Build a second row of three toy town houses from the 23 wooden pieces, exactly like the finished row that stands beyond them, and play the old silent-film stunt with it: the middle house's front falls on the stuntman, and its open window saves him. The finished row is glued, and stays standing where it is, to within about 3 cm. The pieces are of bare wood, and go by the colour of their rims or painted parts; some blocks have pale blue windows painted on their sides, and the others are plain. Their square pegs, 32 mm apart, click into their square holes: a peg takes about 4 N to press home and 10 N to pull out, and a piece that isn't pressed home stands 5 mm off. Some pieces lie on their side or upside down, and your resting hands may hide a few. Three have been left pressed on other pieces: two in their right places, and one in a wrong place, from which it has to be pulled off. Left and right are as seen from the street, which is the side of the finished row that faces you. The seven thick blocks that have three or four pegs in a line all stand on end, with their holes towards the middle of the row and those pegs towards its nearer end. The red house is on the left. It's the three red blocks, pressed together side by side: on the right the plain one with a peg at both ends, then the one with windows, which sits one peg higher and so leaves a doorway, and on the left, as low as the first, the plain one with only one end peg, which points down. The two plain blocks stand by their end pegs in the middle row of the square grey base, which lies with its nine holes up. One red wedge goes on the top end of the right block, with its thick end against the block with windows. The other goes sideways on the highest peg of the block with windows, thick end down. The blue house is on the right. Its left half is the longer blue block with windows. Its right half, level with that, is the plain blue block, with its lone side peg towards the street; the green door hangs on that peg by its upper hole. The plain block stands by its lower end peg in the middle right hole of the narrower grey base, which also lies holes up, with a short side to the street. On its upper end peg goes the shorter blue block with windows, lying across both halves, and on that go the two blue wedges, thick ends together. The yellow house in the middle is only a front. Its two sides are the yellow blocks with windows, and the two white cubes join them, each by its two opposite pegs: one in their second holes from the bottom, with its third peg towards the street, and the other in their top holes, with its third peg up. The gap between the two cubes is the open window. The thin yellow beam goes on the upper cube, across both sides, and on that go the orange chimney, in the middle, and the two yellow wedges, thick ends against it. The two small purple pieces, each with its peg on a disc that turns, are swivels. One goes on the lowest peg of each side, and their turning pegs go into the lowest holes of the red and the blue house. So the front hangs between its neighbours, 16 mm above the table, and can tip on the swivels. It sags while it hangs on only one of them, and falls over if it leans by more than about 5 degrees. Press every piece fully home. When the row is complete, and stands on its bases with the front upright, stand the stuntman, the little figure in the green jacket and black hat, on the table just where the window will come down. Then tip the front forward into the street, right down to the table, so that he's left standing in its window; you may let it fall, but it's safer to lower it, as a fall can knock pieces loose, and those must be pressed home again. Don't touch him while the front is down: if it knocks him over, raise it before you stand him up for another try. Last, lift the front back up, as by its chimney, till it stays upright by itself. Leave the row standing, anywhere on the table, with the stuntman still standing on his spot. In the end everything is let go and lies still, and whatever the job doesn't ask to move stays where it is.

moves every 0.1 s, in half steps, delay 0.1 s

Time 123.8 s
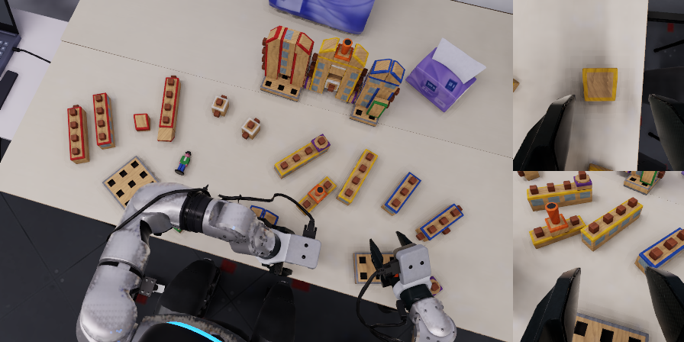C573 R557686276480549585596495526049e549666194 L516701266549586489479499402055e456657283

L500498509
L501496506
L502496504
hold
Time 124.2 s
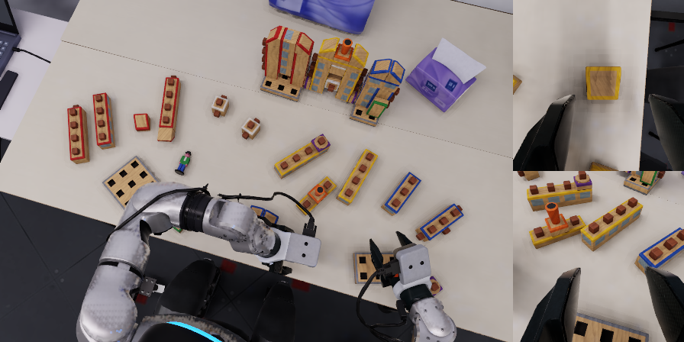C573 R557686276480549585596495526049e549666194 L516701267549587490480500402055e455657284

hold
hold
hold
L511518499501500497500
L521536501503502496500
